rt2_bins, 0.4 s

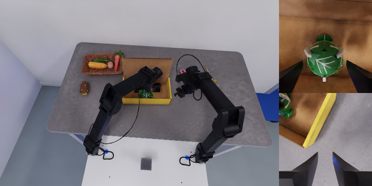R 344 -192 114, 18 20 -96, 50 -86 -9, 29. L 378 20 63, 20 3 -98, 12 -99 0, 86. Camera -160 45 957, 50 2 -86, 7 -100 2

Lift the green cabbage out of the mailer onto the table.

0 128 128 128 128 128 128 167 130 129 118 128 128 128 0
